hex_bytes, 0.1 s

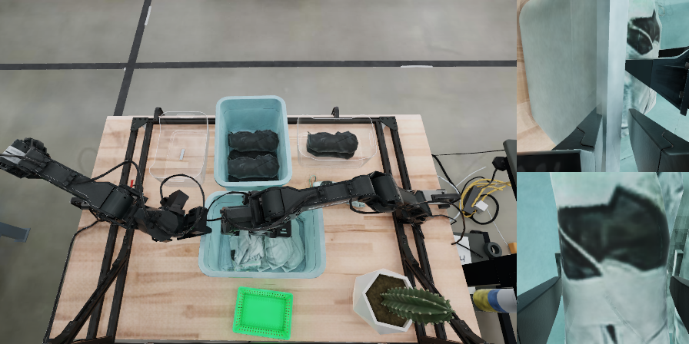R -34 816 185, -27 96 2, 96 27 -1, 70. L -152 760 172, 70 72 0, 72 -70 0, 15. Camera 934, -1 91 41, 100 1 0

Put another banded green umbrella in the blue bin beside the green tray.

8148107897F27FD802167800800800800800800FFF
